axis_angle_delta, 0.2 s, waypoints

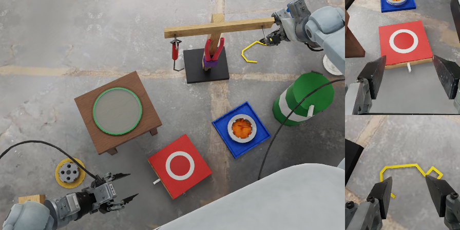R 497 -501 110, 41 12 -90, 18 -98 -5, 44. L 204 123 222, 0 -77 -64, -100 0 0, 59. Camera 123 30 1200, 22 -10 -97, -40 -92 0

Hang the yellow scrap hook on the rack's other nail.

right position: -0.2 0.6 -2.0; rotation: -0.78 0.50 0.37 0.9; gripper: 4.5
left rotation: -0.94 0.19 0.30 0.1; gripper: 6.0
